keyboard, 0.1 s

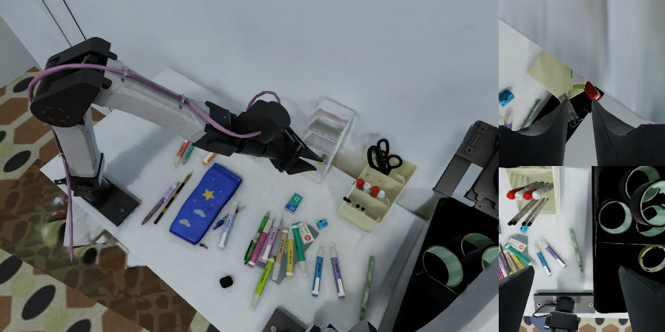R 319 399 161, 29 87 40, 82 -1 -57, 87. L 147 592 345, 80 57 20, 46 -79 41, 23. Camera 717, 0 87 49, 100 0 0

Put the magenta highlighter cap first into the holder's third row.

L> a2 r7 s7 e1 l1 x1
